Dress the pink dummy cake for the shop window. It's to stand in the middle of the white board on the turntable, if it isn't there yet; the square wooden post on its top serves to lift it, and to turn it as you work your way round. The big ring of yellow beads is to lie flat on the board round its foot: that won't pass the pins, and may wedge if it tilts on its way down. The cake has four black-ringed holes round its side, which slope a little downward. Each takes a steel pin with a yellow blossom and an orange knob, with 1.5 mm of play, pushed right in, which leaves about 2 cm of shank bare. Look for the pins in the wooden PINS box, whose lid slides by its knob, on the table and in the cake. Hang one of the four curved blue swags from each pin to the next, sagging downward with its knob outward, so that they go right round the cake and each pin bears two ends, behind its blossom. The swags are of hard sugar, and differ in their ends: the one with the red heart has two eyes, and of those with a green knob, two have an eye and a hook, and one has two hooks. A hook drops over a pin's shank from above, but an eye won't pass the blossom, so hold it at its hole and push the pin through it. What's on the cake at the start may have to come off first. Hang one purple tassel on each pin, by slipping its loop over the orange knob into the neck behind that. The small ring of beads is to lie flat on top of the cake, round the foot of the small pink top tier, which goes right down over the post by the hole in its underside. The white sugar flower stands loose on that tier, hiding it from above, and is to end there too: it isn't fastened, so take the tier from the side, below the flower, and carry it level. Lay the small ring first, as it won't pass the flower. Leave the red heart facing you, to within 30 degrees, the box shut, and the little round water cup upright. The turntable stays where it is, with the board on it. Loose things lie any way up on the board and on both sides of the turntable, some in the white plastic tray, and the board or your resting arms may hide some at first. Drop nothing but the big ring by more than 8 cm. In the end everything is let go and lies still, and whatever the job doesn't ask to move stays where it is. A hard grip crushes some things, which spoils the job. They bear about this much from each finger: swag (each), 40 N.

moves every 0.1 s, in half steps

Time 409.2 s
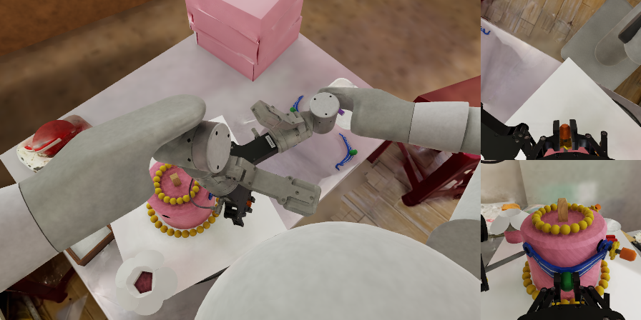C566 R487657313413517454453501589015e614617315 L506649297529596500472509404013e426570249

L484500505
L484502505
L484502505e498490490
L481502506e498490490
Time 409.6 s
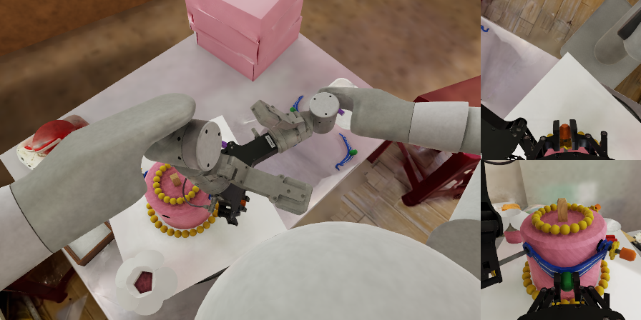C566 R487657314413517454453501589015e614617315 L503650297530595500472508404013e425570247

L477502510
L483500507
L487500504
L484502505
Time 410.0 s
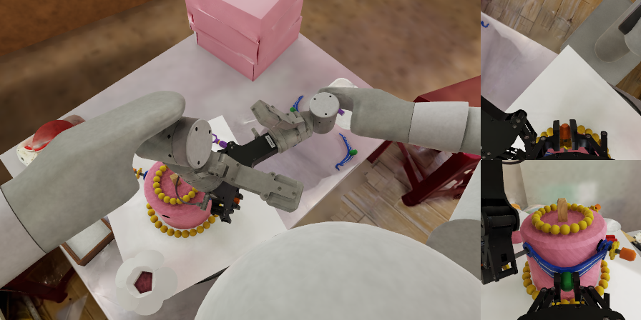C566 R487657314413517454453501589015e614617315 L500650298529596500472509404013e424569246

L484502505
L486500506
L486500506e502490492
L486502506e502488492
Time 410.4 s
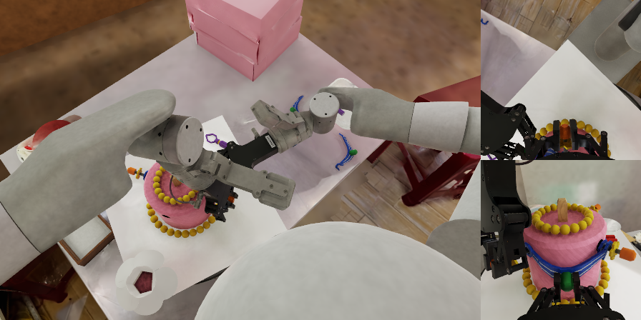C566 R487657314413517454453501589015e614617315 L497650299530595500472508404013e424569245

L486500506
L491500504
L495500502
L496498503
